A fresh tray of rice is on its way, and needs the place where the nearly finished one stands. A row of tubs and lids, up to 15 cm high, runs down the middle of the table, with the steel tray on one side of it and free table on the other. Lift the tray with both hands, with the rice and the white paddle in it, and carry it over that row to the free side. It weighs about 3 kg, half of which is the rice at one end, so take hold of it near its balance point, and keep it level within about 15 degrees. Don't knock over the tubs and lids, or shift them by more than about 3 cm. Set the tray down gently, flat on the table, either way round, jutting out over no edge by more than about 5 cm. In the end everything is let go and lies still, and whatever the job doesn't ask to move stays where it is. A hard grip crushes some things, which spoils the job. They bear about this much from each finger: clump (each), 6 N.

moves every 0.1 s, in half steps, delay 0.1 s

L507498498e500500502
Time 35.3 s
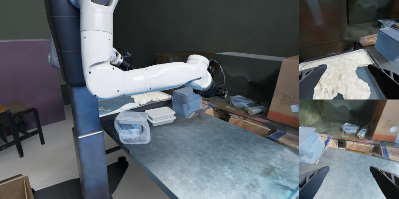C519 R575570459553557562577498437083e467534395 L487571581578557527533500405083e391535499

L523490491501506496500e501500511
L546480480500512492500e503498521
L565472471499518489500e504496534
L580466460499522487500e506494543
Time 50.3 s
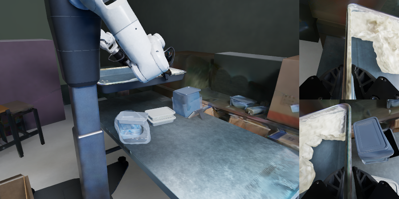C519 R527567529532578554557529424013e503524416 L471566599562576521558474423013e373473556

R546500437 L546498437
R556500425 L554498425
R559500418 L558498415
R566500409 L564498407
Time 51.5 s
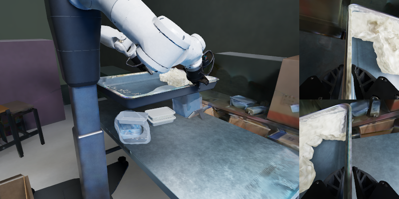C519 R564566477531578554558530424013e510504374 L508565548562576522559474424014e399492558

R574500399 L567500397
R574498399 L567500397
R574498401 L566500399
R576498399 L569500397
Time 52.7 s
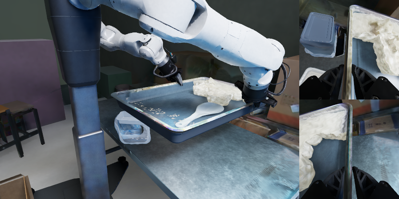C519 R600570418531578554559529425014e512488364 L544568489561576523560474425014e448510528

R519556406 L510564401
R508566424 L499574419
R499570436 L490578432
R491572454 L481580450
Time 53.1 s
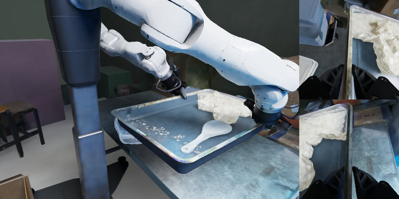C519 R601584404531578554559529425014e514494369 L544583474561576523561474425014e452515514

R486572464 L477578461
R488568472499504498490 L479574470
R490564473495504497490 L480570470
R494554474491504494490 L484560471
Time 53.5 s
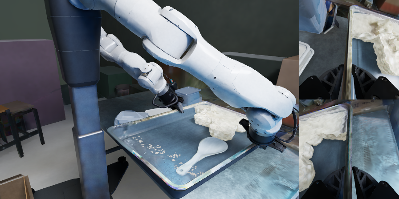C519 R597599400531579553560527424014e514502377 L541598471561576523561474425014e450520507

R498548475488504491490 L488554474
R499544477486504488490 L493546478
R497542477484504490490 L493542478
R499534477486502490490 L497532479
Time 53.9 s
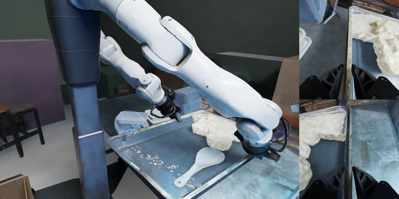C519 R597608400537580546561517422015e513507381 L539608470561576523561474425014e448522501

R501528478488502491490 L499526477
R504522476489504493490 L499520477
R502518476489504495490 L498516475500506498490
R504514476491504494490 L500510475500506498490
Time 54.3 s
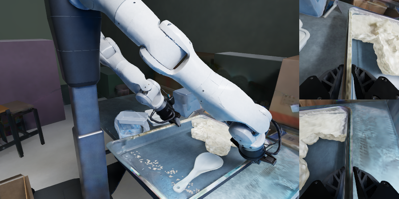C519 R597613400541581542561509422016e512509382 L539613471561576524561474425014e448522497

R502510476493502494490 L498510475500506500490
R500508475493502496490 L498508475500506500490
R500508475492504498490 L496506474500508500490
R501504478496504499490 L496502474500508500490
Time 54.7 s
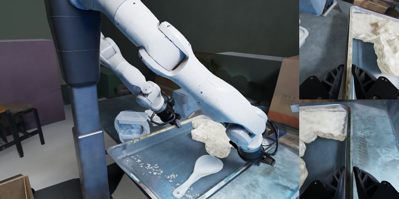C519 R597615399543581539562506421017e512509382 L539615471561575524561474425015e448523495

R503500478 L497500472500508500490
R503500478 L497500472500506500490
R503498478 L497500472500506500490
R505498481 L497500477498506500490
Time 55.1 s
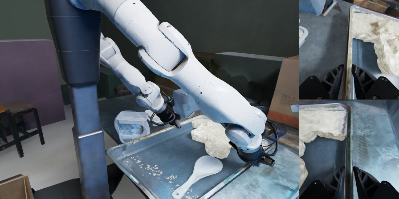C519 R597615399543581539562506421017e512509382 L539615470561575524561475425014e448523494

R503500480 L497500477498506500490
R503500480 L497500477498506500490
R504500483 L497500477498506500490
R504500483 L497500477
R502500482 L497500479
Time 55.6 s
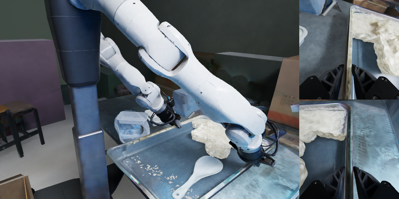C519 R597615399543581539561506421017e512509382 L539615470562575524560474425014e448523494

R502500484 L497500479
R503498486 L497500481
R503498488 L496500483
R502498492 L497500487
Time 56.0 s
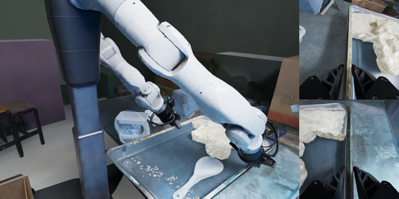C519 R597615397543582538561505421017e511509382 L539615468562575522559474424014e448523494

R501500496 L499500494
hold
hold
hold
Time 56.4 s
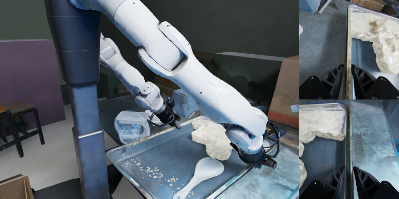C519 R597615396544582538561505421017e512509382 L539615467562575522559473423013e448523494

hold
R501502502500500500522 L500502500502500500521
R501504502500500500522 L500504500502500500521
R487506493500500502517 L496506501500500502516
R473510483 L485512509
R451510463499498506500 L478512505499498506500
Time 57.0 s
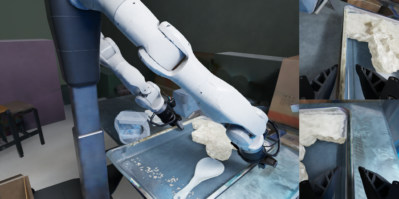C519 R597614396545581539560505420038e510508379 L540614465564574520557472423033e448523494

R431512452501498506500 L471512501498498508500
R415514436502498509500 L466512496498500508500
R405514433502498509500 L465512493496500507500
R411512435500498508500 L465512493496500507500
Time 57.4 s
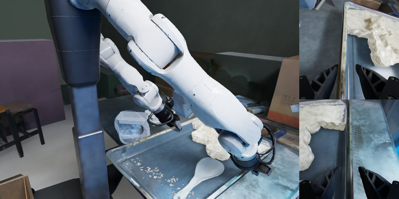C519 R585614387543580542560509421038e505504368 L536613462562576518557471423033e447523496

R416514440500498510500 L468512494498500510500
R436512458500498508500 L473514500500498508500
R452512468 L479512503
R471508483 L482512506
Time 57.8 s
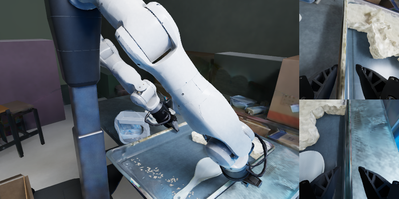C519 R574614379540581543561512421038e501500361 L533613460560578516558471424033e446524497

R482508487 L487512509
R491506494 L489512512
R491508494 L489512512
R491508494 L489512512
R489508493 L489512512
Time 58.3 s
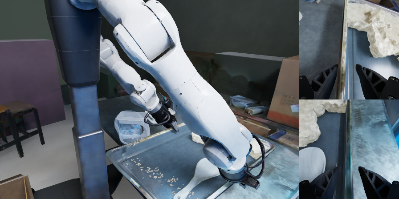C519 R573614378540581543561512421038e500499360 L533614460560578516558471424033e446524497

R489508495 L489512510
R491506496 L494508507
R494504499 L497504505
hold
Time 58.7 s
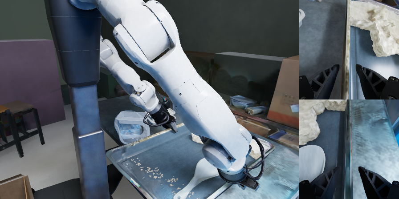C519 R572615377539582543561512421038e500500360 L531615461559579517559473424033e445525497

hold
hold
hold
R500500500502500500463 L500500498498502500467
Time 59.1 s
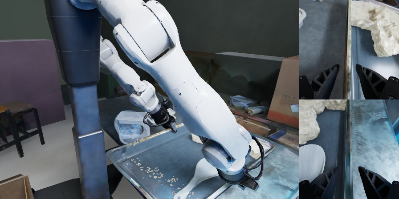C519 R571615377539582542561512421038e500500360 L531615461559579517559473424033e445525497

R500500500502500500463 L500500498498502500467
R504498499500502500477 L501500502500500500480
R504498501500500500486 L502498500500500500488
R502498500500500498486 L502498500500500500488
